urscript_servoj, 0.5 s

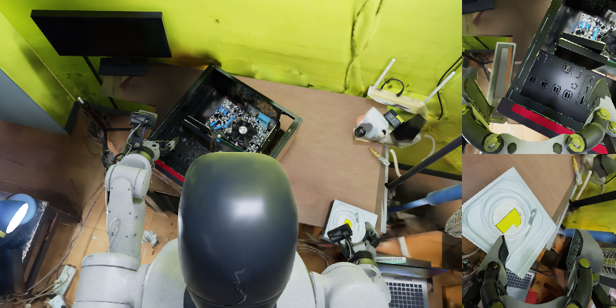R joints -146 -82 116 -124 -113 -11 2, 206 -409 122, 80 -14 -58, 32 -72 61, 77. L joints 89 -83 -93 -126 78 -7 -64, 457 251 268, 80 -11 -59, -15 -99 -2, 121. Camera 6 -10 1352, 34 2 -94, 4 -100 -1
servoj([-2.5424, -1.4225, 2.0181, -2.1625, -1.9786, -0.1979, 0.0369]) # right
rq_move(92) # right
servoj([1.5529, -1.4533, -1.6276, -2.1937, 1.3621, -0.1191, -1.1149]) # left
rq_move(0) # left

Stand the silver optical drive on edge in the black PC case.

servoj([-2.5560, -1.3930, 1.9330, -1.7720, -2.3435, 0.3543, -0.4569]) # right
rq_move(82) # right
